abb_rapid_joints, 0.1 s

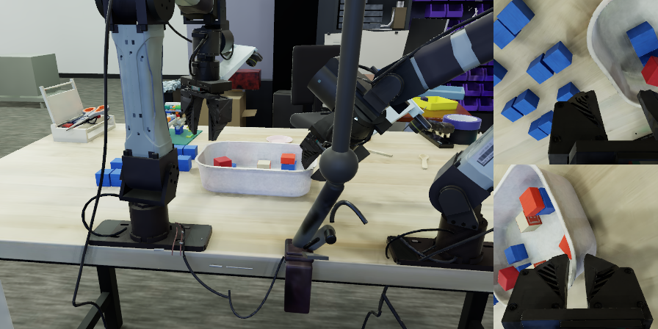R joints 64 59 27 -20 24 94, 193 -28 58, 62 32 -72, -40 -66 -64, 17. L joints -11 90 76 -76 -3 28, 271 208 114, 1 5 -100, -62 -78 -5, 48. Camera -547 22 349, 93 10 -36, 11 -99 0
T_ROB_R: MoveAbsJ [64.1,58.8,27.1,-20.2,24.4,94.2], vmax, fine, tool0;
T_ROB_R: g_MoveTo 16.5;
T_ROB_L: MoveAbsJ [-10.5,90.1,76.3,-75.9,-3.2,28.1], vmax, fine, tool0;
T_ROB_L: g_MoveTo 47.8;

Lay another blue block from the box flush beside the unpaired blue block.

T_ROB_R: g_MoveTo 15.8;
T_ROB_L: MoveAbsJ [-16.1,92.3,78.3,-75.6,-4.9,6.5], vmax, fine, tool0;
T_ROB_L: g_MoveTo 47.2;
